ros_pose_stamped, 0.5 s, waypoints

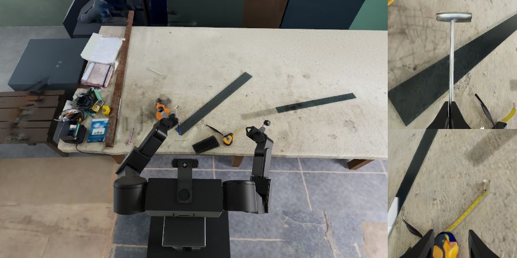R 477 -355 117, 76 31 -57, -15 -77 -62, 31. L 534 81 127, 64 -43 -64, 17 -73 67, 3. Camera -190 -35 1278, 50 1 -87, 2 -100 0
right_pose: {position: {x: 0.4769, y: -0.3554, z: 0.1169}, orientation: {x: -0.864, y: 0.203, z: -0.375, w: 0.269}}
right_gripper: {position: 0.0313}
left_pose: {position: {x: 0.5336, y: 0.0810, z: 0.1269}, orientation: {x: 0.882, y: 0.202, z: 0.292, w: 0.311}}
left_gripper: {position: 0.0027}

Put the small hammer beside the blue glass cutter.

right_pose: {position: {x: 0.4913, y: -0.3044, z: 0.1190}, orientation: {x: -0.814, y: 0.239, z: -0.365, w: 0.383}}
right_gripper: {position: 0.0323}
left_pose: {position: {x: 0.5140, y: 0.0045, z: 0.1209}, orientation: {x: 0.845, y: 0.195, z: 0.254, w: 0.427}}
left_gripper: {position: 0.0000}
